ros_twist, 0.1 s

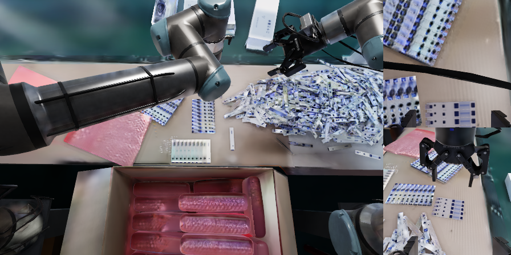R 508 -230 143, -5 70 -71, 100 7 1, 88. L 499 -41 69, 0 0 -100, 99 -14 0, 88. Camera 73 3 745, 33 1 -94, 1 -100 -1

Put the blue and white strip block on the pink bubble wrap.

right_twist: {linear: {x: 0.000, y: 0.000, z: 0.000}, angular: {x: 0.00, y: 0.00, z: 0.00}}
right_gripper: {position: 0.088}
left_twist: {linear: {x: 0.000, y: 0.000, z: 0.000}, angular: {x: 0.00, y: 0.00, z: 0.00}}
left_gripper: {position: 0.088}
